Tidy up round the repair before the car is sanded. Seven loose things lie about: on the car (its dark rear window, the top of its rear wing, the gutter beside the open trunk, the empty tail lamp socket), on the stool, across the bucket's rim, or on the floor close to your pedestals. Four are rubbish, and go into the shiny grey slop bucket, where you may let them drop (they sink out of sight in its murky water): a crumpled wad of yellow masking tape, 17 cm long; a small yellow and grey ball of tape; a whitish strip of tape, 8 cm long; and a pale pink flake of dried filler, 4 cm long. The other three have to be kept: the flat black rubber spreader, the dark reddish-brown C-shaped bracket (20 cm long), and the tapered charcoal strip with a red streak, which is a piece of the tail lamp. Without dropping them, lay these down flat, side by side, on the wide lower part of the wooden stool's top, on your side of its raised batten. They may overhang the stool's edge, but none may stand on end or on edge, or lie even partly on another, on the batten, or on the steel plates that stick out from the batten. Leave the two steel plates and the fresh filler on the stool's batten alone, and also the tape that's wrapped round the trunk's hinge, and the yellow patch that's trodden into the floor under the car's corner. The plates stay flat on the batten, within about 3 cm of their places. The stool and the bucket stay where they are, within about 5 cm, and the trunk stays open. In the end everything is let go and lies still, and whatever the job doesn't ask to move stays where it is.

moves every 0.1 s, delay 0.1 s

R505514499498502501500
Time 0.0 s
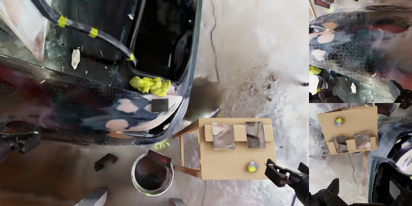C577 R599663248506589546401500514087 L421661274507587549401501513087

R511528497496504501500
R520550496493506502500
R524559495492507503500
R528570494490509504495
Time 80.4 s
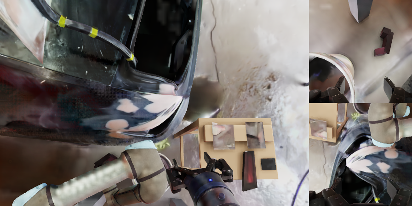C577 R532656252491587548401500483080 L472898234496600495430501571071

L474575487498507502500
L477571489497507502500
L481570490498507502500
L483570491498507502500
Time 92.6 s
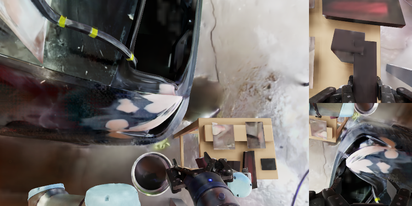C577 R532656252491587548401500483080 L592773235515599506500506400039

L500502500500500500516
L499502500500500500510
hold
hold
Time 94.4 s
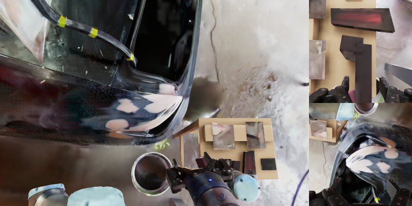C577 R532656252491587548401500483080 L591756234515599506500506400063

L503446493500500500511
L503455494500500500517
L503463495500500499507
L502480497500500499507
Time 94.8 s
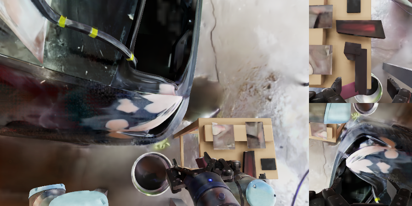C577 R532656252491587548401500483080 L591739232514599506500506400084

L501489498
L500497499
L500497499
L501498499
L501498499
L500498499
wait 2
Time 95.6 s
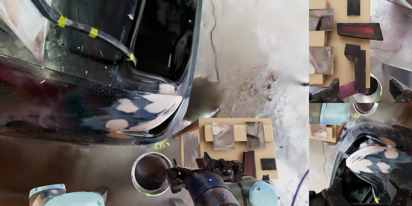C577 R532656252491587548401500483080 L592735231515599506500506400087

hold
hold
hold
hold
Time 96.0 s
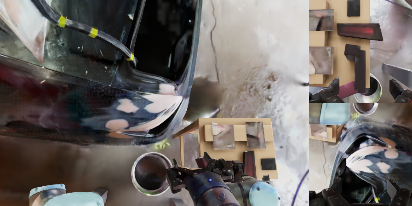C577 R532656252491587548401500483080 L592735231515599506500506400087

hold
hold
hold
hold
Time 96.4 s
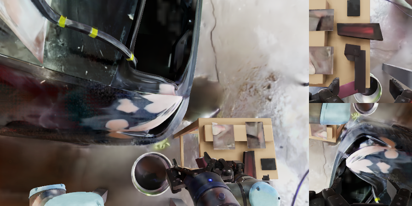C577 R532656252491587548401500483080 L591735231515599506500506400087

hold
hold
hold
hold
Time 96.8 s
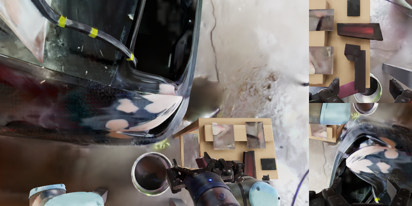C577 R532656252491587548401500483080 L591735231515599506500506400087

done
